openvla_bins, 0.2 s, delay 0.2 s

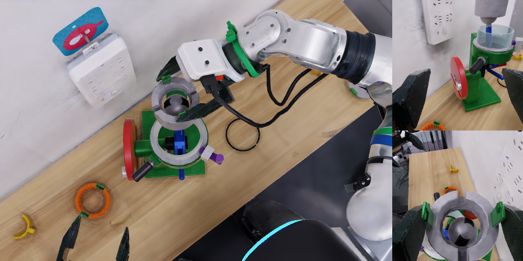R -32 -49 750, -79 47 40, -42 -88 21, 63. L -145 154 791, 26 -93 26, 97 25 -5, 69. Camera 1050, 0 -21 -98

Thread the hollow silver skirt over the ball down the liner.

129 134 129 128 128 128 162 128 128 128 128 128 128 225
